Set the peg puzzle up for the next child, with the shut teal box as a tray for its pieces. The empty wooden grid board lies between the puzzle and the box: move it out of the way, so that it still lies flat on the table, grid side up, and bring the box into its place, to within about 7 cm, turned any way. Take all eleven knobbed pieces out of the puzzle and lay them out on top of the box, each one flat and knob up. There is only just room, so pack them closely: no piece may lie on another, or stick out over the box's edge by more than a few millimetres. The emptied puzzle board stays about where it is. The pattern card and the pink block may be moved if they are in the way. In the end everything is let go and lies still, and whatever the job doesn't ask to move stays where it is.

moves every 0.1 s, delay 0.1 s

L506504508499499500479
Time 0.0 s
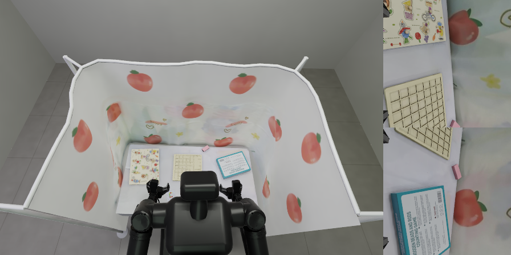C559 R567839344488559580599501514106e580774219 L453835345513556582599502483107e439776220

L512509515497499500479
L518511523497499500485e489525527
L520511526497499500500e486528532
L522511527497500500500
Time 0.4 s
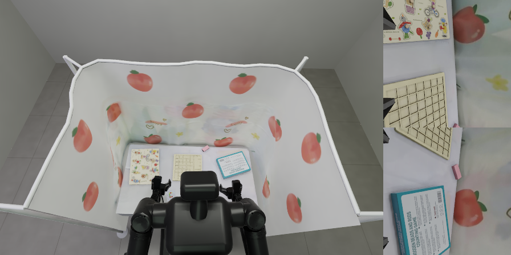C559 R567839344488559580599501514106e580774219 L459841351510561579599501486086e439783227

L522511528498499500500
L521511529497499500500e500526537
L521512528497499500500e498524539
L520510530498499501500
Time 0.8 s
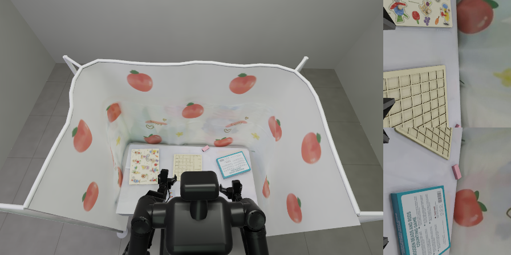C559 R567839344488559580599501514106e580774219 L467846361508565575599501488086e440793241

L522512527497499500500
L522511528497498499500e507517539
L521512528496498500500e504515540
L519511529497500501500
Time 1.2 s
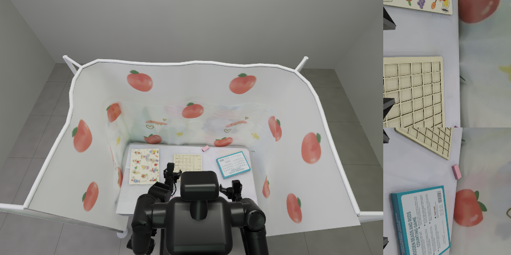C559 R567839344488559580599501514106e580774219 L475853371506570571600500491086e444800255

L521510529497499500500
L521512527496498500500
L522511527497498500500e507506539
L521511527497499500500e503504540
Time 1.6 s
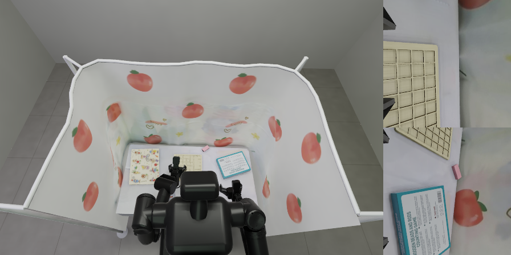C559 R567839344488559580599501514106e580774219 L484858381505574567600499494086e449804269

L518512529497500501500
L512505518
L512504515498499500500
L511509515497498501500e498498527
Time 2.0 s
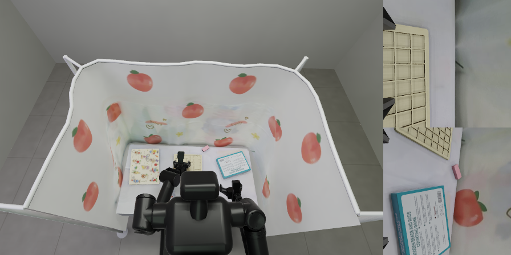C559 R567839344488559580599501514106e580774219 L489862389503577564600500495086e452804281

L513507517e495498529
L504503513
L505503509499500500500
L506504508
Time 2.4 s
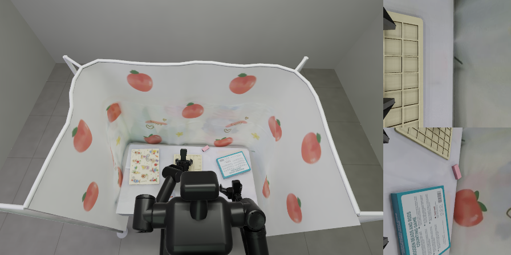C559 R567839344488559580599501514106e580774219 L493865393502578563600500496086e451804288

L507503509e493497518
L505502507499499500500e488496519
L500502508
L503501508
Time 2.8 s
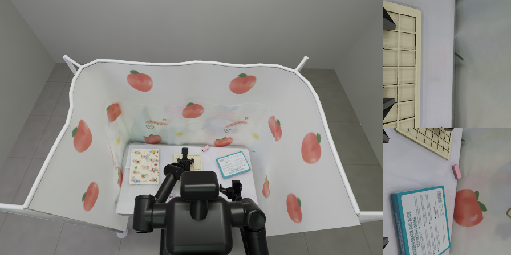C559 R567839344488559580599501514106e580774219 L495866396502579561600500497086e450803294

L504502506499500500500
L505502505e493496515
L503501504e488495515
L497500504
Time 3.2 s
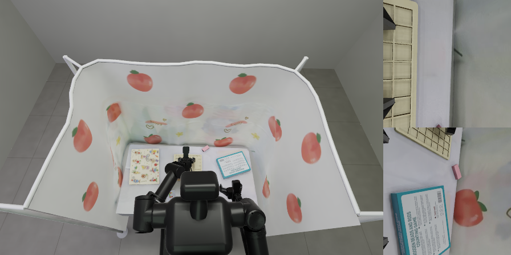C559 R567839344488559580599501514106e580774219 L497867397502580560600499497086e449802297

L499500502
hold
hold
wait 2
R505503505497495495479 L500501510
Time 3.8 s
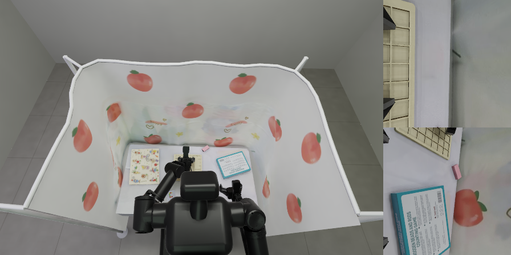C559 R567839344488559580599501514106e583775221 L497867398502580561600500497086e448801300

R511506511494490490479 L500502518
R515502518494487488484e547512529 L501502529
R514502519494487488500e548511533 L501503534e505486535
R517503521495486488500 L501502532e503484535
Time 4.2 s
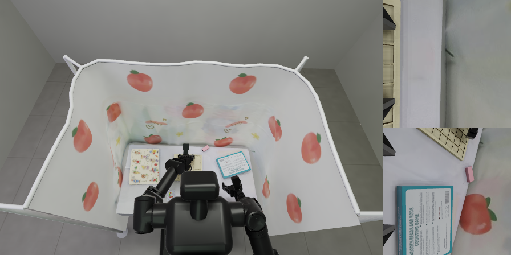C559 R572843347485570570594489531085e595779229 L497870407503580560600499497086e451798307

R517504521495487489500 L498501530
R520506521494488488500 L499507519
R518506522494487488500 L501512509
R517506522494486488500 L501511499
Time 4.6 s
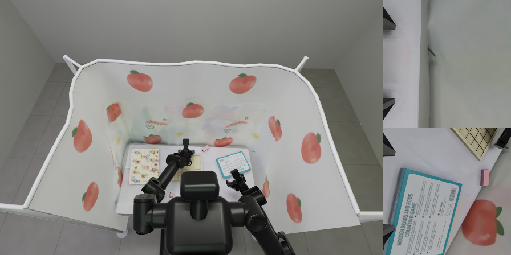C559 R579846355485579560584478549085e610781245 L497873415502579561600500497086e452794316

R517506520494486488500 L501506494e494498503
R517506519494487487500 L500503491e489499501
R516506519493487487500 L495501492500500502500
R515506518493487488500 L493501487499495501500
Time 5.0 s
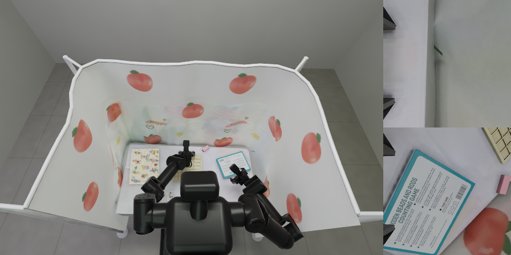C559 R585850361489587549568471567085e622778263 L496874413501579561600500498086e451795315

R516505519494487488500 L491503482498491500500
R515505517493487488500 L488505473496488499500
R515505517493487487500 L487505467495486499500e488510479
R515504517494487487500 L490505462496486499500e488509477
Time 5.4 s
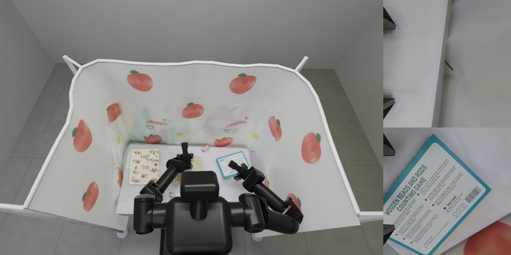C559 R591852367496593538549469582085e628772280 L492874404491582557599500516086e449798309

R514504515494487488500 L491504462496488500500
R513504515493487488500 L497505460495490498500
R513504514493487488500 L499504460496490498500
R512503515494487488500 L505504461495495498500
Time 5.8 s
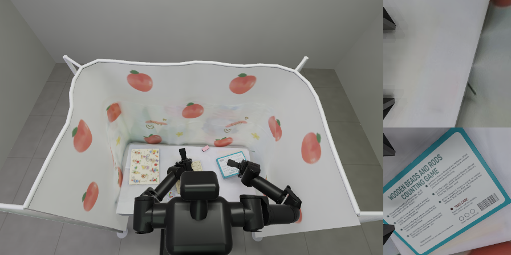C559 R596855372506596528527472592085e629769293 L489874390483584551595501532086e446801300

R512503513493487488500 L513505461495500498500e492504483
R510504512493487488500 L517503466496506499500e488501490
R509504512493487488500 L521503468496512499500
R510505512493488489500 L521503468495514499500
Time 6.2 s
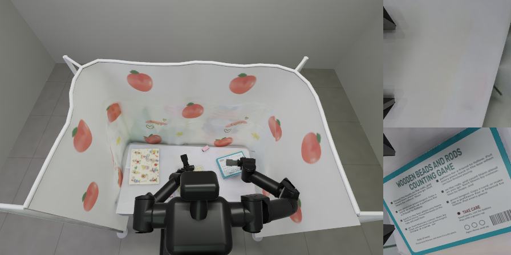C559 R601857377519596520504479598085e628767302 L496875376488588546597500525086e443802294

R513505514494488489500 L521502468495514499500
R515505515494488488500 L517502470496511500500
R514505516493488488500 L514502470496509500500
R514505516493488488500 L510502474496508500500
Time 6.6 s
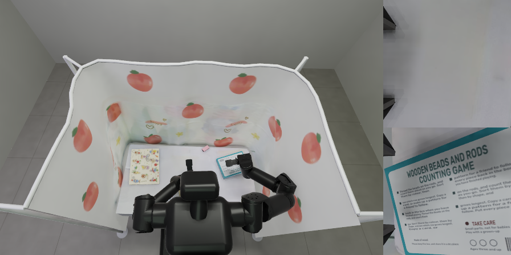C559 R607859382532594515483490598085e624767309 L504875365496590543600500509086e440802292

R515505516493487488500 L507502478497506500500e492499498
R515507516495492492500 L503495490498503500500
R515506517498497496500 L500490499
R512504513 L500489505
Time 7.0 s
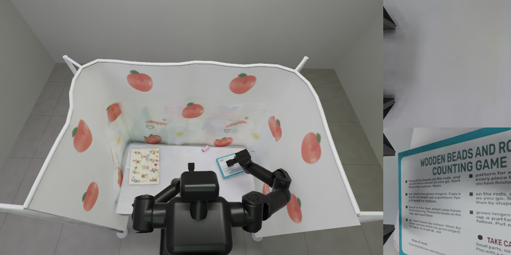C559 R613862388541590513470500596085e621768314 L506873359499592540600500503086e439802291

R509504510 L499491504
R507504509 L499492504
R506503508 L499493504
R505502507 L499494503
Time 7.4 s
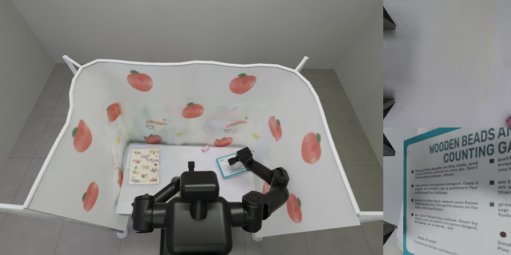C559 R616863392542590513470500595085e619768316 L506870360499592540600500503086e438802292

R505501507 L499495502
R504501506 L499496502
R504501506 L499495502
R504502506 L499495502
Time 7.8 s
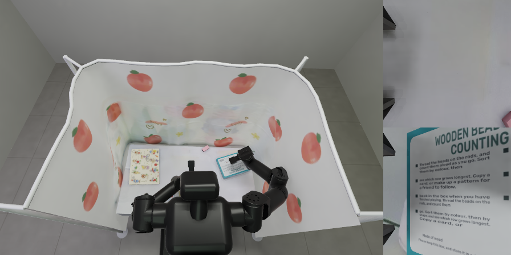C559 R618864393542590513470500595085e618768317 L506869361499592540600500503086e438802293

R503501505 L499496502e495498506
R501500503 L499498501e496498505
R499499502
hold
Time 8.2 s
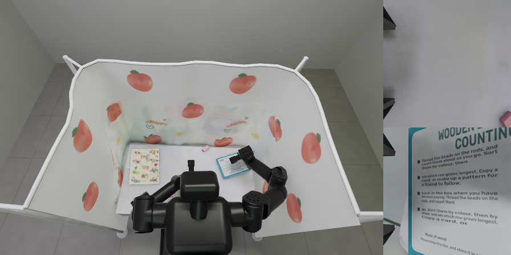C559 R619865394542590513470500596085e617769318 L505868361499592540600500504086e437801294

hold
R498508501 L498490501501499500460
R498517500500499500500 L496480501501499500460
R497518497 L487477503501499500460
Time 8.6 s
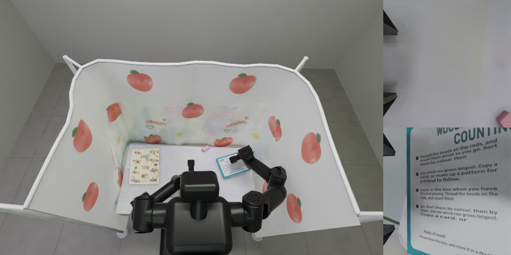C559 R619867395541590514470499595085e616770319 L505864362498591541600500504055e435801294

R496514496 L478479505501499500465
R493508496 L470486507501498500476
R491503495499501500500 L467492507501498500488
R486502489499504502500 L465497506
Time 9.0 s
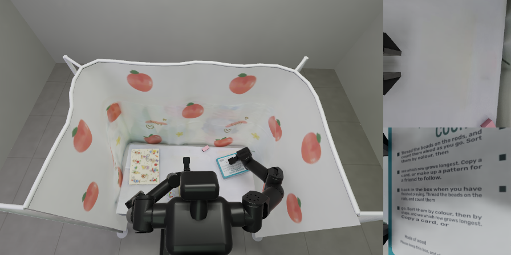C559 R617870394542590513471500596085e614772319 L494857364498591542600500506021e428799293

R480503484499507503500 L465499506501499500500
R473503481498509504500 L465500507501498501500e481494490
R468503480498510505500 L465501506e483494489
R464504482499508505500 L466501506501498500500
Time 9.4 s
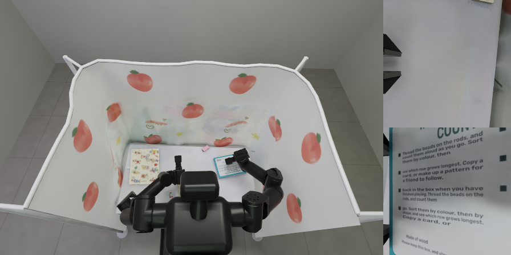C559 R609870388540592506484500599085e612774318 L481857367497590543600500508020e419795290

R464504483499507505500 L465501506
R461504485499506505500 L465501506501498501500
R460503487499506505500 L464500506
R461502490499505505500 L465500506501498500500
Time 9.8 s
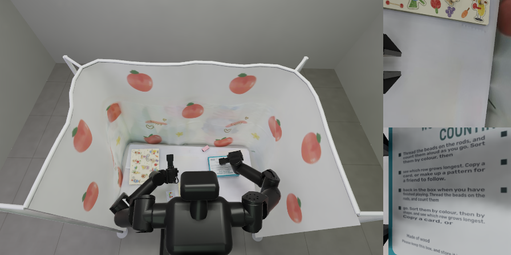C559 R595871382535594502495500600085e609778317 L468857370496590544600500510020e411791288

R462502492499503504500 L464500507
R462502494500502504500 L465501506501498500500
R460502495500502505500 L464502506
R461502496499501505500 L464505506500498501500
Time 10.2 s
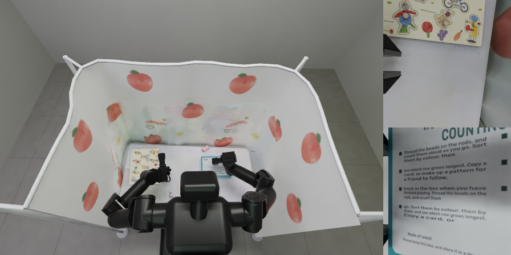C559 R581871380530596500500500600085e603782318 L454857373496589546599499511020e404786286

R461501497499500505500 L464507506e491493494
R462501498500500504500 L466510506501498501500e493495493
R463501499500500504500 L467514505
R462501499499499504500 L470518504500498501500
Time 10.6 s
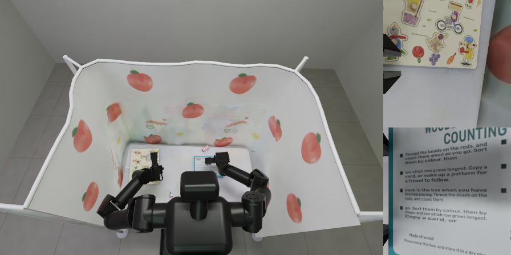C559 R566872380524597500501500600085e596784320 L441861376494588547599499513020e401783285

R463501500499499504500 L471520504501497501500
R463501501500498504500 L483514501
R463501501500498504500 L493506498
R463501501500497504500
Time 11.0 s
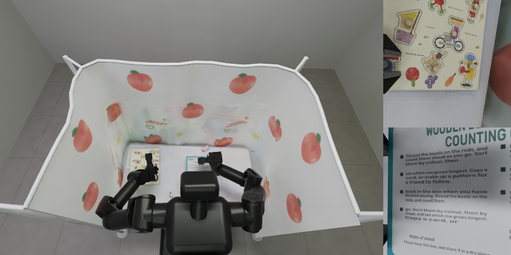C559 R552872380518598500499500600085e588786322 L434866377492588548599500515020e400782284

R463500502500497504500
R463500501500497504500
R463500500500498504500
R463501499499498504500
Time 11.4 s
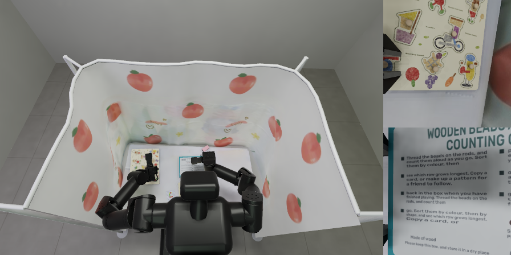C559 R537872381513599501496500600085e579788324 L434866377492588548599500515020e400782284

R463500500500498504500
R464500500500499504500
R467500499500499504500
R477499499500499503500
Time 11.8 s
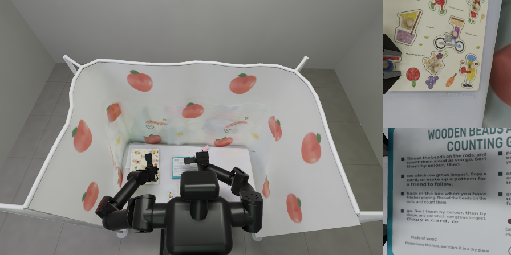C559 R523873381508600501494500600085e571788324 L434866377492588547599500515020e400782284

R483495499500500503500
R486492499
R488493499
R495491500e503495507
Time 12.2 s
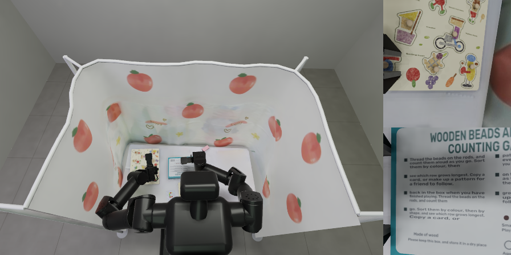C559 R518870380505600501494500600085e569788325 L434866377492588548599500516020e400782284

R501491500e508494507
R503490503
R504493500
R504494500
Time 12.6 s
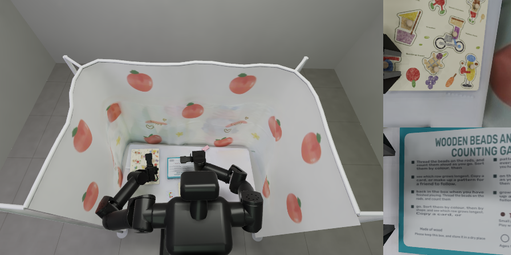C559 R518867380505600500494500600085e570786327 L434866377492588548599500516020e400782284

R504494500
R503494500
R503495500
R502498500
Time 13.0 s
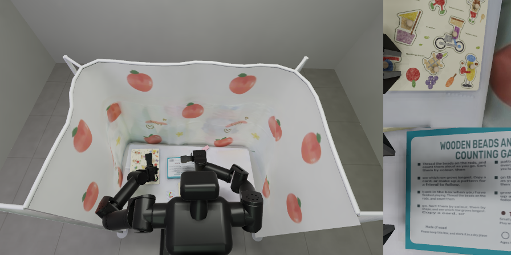C559 R519865380505600500494500600085e572786327 L434866377492588548599500516020e400782284

hold
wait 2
L501503500
L501506499
L502507499
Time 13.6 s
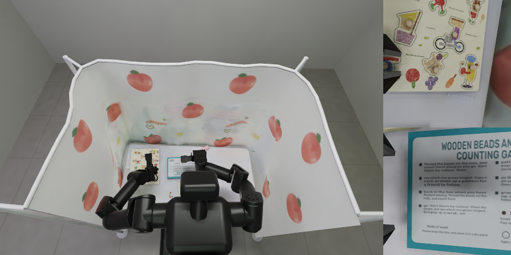C559 R519865380505600501494500600085e572786327 L434867377492588548599500516020e400782284

L502507499
L502507499
L502506499
L502504500
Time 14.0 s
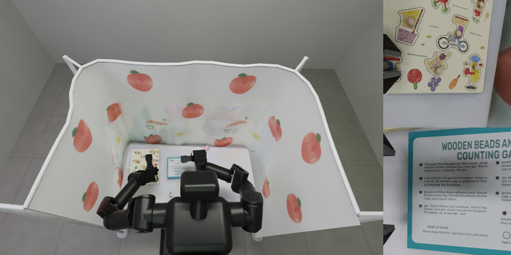C559 R519865380505600501494500600085e572786327 L434869376492588547599500516020e401783284

L502502500
L502500501
L502499501
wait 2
R506493498502505504500 L501500500500500500487
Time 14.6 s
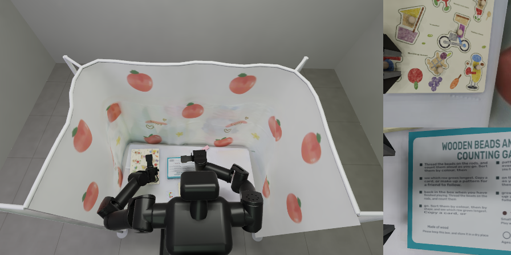C559 R519865380505600501494500600085e574786326 L434870376492588547599500516020e401784284

R512487495505510507500 L501500501500500500487
R517485493506513509500 L501500501500500500493
R516484491506514509500
R517484491507515509500 L499499500
